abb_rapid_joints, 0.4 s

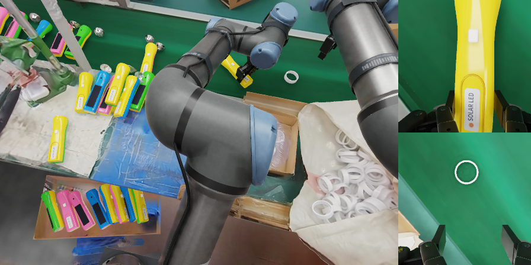R joints -80 -137 -47 -87 90 -47, 812 -250 179, 0 0 -100, 82 -57 0, 64. L joints -102 -145 -56 -71 102 -62, 775 3 23, 2 21 -98, 75 -65 -12, 45. Camera 147 68 768, 42 8 -90, 20 -98 1
T_ROB_R: MoveAbsJ [-80.1,-136.9,-46.7,-86.7,90.4,-46.5], vmax, fine, tool0;
T_ROB_R: g_MoveTo 64.1;
T_ROB_L: MoveAbsJ [-101.7,-145.0,-55.7,-70.7,102.4,-62.0], vmax, fine, tool0;
T_ROB_L: g_MoveTo 45.3;

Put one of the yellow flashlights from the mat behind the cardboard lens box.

T_ROB_R: g_MoveTo 64.5;
T_ROB_L: MoveAbsJ [-101.7,-145.5,-55.9,-70.2,102.4,-61.9], vmax, fine, tool0;
T_ROB_L: g_MoveTo 5.5;
